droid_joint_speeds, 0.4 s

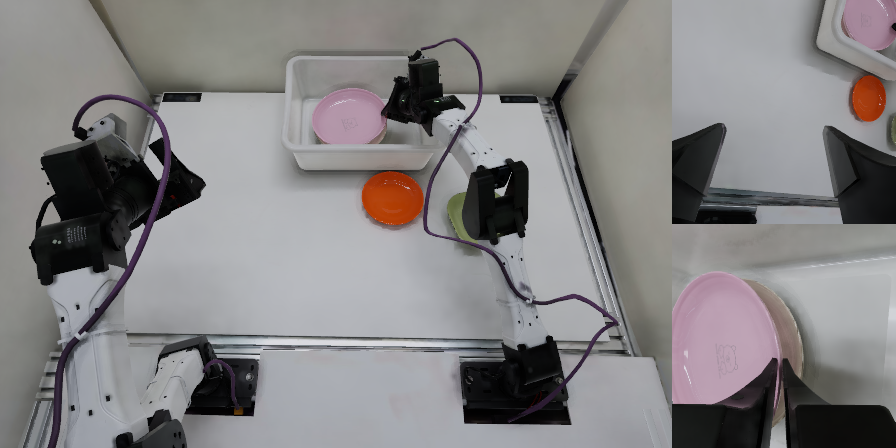R joints 16 155 141 -22 -6 27, 651 -77 76, 74 32 -59, 7 -91 -41, 4. L joints 16 55 69 -52 16 -18, 262 320 296, 81 -6 -59, 23 -88 41, 87. Camera -98 45 877, 46 1 -89, 1 -100 0

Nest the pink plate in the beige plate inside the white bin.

[0.00, -0.01, -0.03, 0.02, 0.00, -0.01, 1.00, 0.00, 0.00, 0.00, 0.00, 0.00, 0.00, 0.00]
